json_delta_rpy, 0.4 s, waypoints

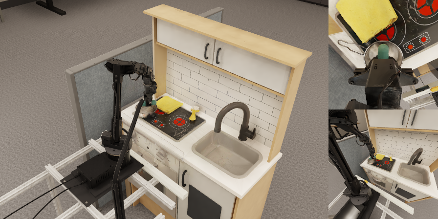R 285 156 58, 1 0 -100, -50 -87 -1, 23. Camera -480 -736 887, 56 58 -60, 72 -70 0

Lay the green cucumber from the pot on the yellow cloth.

{"arm": {"position": {"x": 53.1, "y": -9.9, "z": 0.5}, "rotation": {"roll": -0.1, "pitch": 0.3, "yaw": 4.8}, "grip": 0.23}}
